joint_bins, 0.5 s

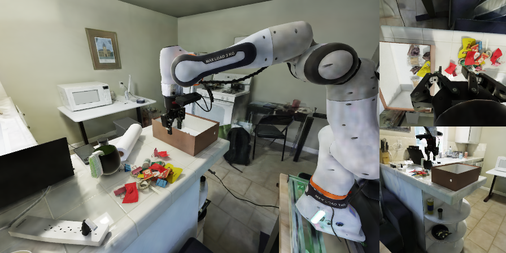R joints 15 20 0 -86 -1 105 20, 636 167 162, -2 -1 -100, 9 100 -1, 64. Camera 262 676 471, 45 -79 -42, -86 -51 2

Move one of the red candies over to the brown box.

142 133 131 124 128 136 167 183
